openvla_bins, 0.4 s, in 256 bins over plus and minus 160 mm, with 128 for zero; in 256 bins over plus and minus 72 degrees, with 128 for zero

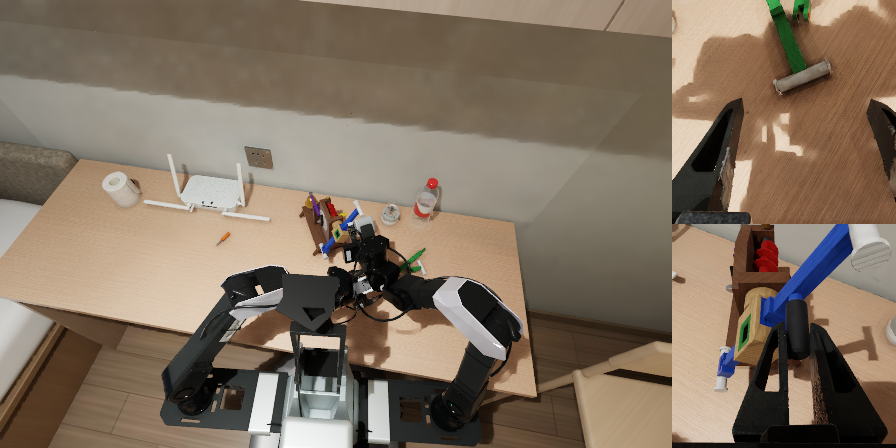R 48 22 932, -30 -56 78, 95 -26 18, 12. L 109 171 1003, 76 -16 62, 38 89 -23, 71. Camera 989, 2 -56 -83

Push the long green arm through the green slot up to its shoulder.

128 128 128 128 128 128 0 165 112 152 103 124 99 192
